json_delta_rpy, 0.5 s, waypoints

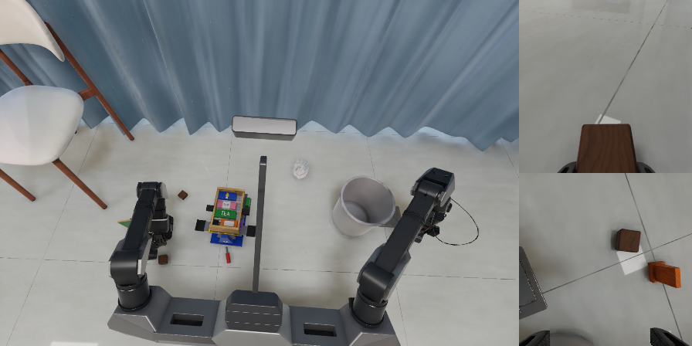R 242 -622 187, -8 9 -99, -94 33 10, 65. L 125 512 44, -31 70 -64, 91 41 0, 36. Camera -122 -13 1284, 49 1 -87, 6 -100 2

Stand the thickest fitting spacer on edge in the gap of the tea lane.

{"right": {"position": {"x": -88.8, "y": -43.2, "z": -109.4}, "rotation": {"roll": -5.3, "pitch": -4.7, "yaw": -4.9}}, "left": {"position": {"x": 71.3, "y": -107.4, "z": 45.2}, "rotation": {"roll": -23.1, "pitch": -4.1, "yaw": -3.5}, "grip": 0.00}}
